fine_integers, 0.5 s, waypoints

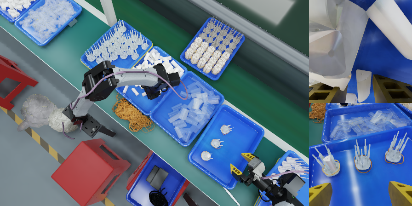R 290 -288 122, 19 88 -43, 98 -22 -1, 62. L 321 227 20, -5 28 -96, -42 -88 -24, 28. Camera 92 3 947, 21 16 -96, 62 -78 0
28982,-28823,12249,-17215,-13750,-10794,6194,32074,22677,2013,-28071,6008,1551,2830

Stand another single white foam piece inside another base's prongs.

28974,-28824,12240,-17215,-13747,-10792,6246,32012,22361,1618,-28169,6024,1504,408
